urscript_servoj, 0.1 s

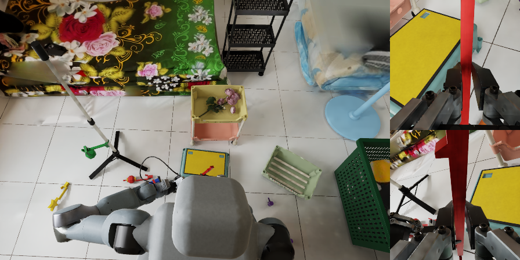R joints -96 70 13 114 33 -17 -11, 336 -7 260, 68 62 -40, 38 -76 -53, 12. L joints 58 -33 31 -103 -27 -2 9, 313 40 192, 39 -75 -53, -90 -44 -3, 12. Camera -48 40 1535, 45 1 -89, 6 -100 2
servoj([-1.6672, 1.2299, 0.2351, 1.9894, 0.5730, -0.3040, -0.1957]) # right
rq_move(225) # right
servoj([1.0083, -0.5780, 0.5364, -1.7968, -0.4631, -0.0339, 0.1549]) # left
rq_move(225) # left

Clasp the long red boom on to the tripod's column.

servoj([-1.6678, 1.2299, 0.2346, 1.9883, 0.5718, -0.2997, -0.1964]) # right
rq_move(255) # right
rq_move(255) # left
